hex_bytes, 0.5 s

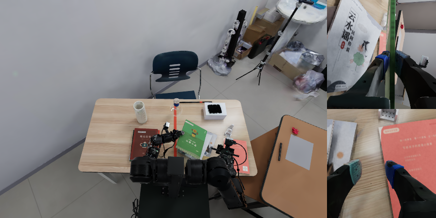R 372 1130 409, 22 71 67, 95 0 -32, 30. L 103 1071 482, 87 32 38, 34 -94 2, 6. Camera 1218, -2 85 53, 100 2 0

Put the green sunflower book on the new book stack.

800800800800800800AE08C07C955E83A8E082CFFF
